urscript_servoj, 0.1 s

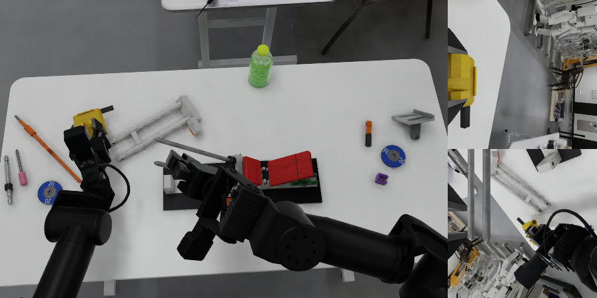R joints -42 -26 66 -116 74 7 59, 462 96 279, 67 50 -54, 1 72 69, 24. L joints -22 25 -31 -61 44 0 29, 637 346 83, 90 28 -34, 30 -95 0, 43. Camera 154 25 1107, 37 -2 -93, -6 -100 0
servoj([-0.7277, -0.4520, 1.1544, -2.0219, 1.2945, 0.1202, 1.0364]) # right
rq_move(196) # right
servoj([-0.3896, 0.4426, -0.5432, -1.0733, 0.7636, -0.0069, 0.5074]) # left
rq_move(151) # left

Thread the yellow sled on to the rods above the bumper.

servoj([-0.3877, 0.4509, -0.5433, -1.0857, 0.7648, -0.0021, 0.5072]) # left
rq_move(255) # left
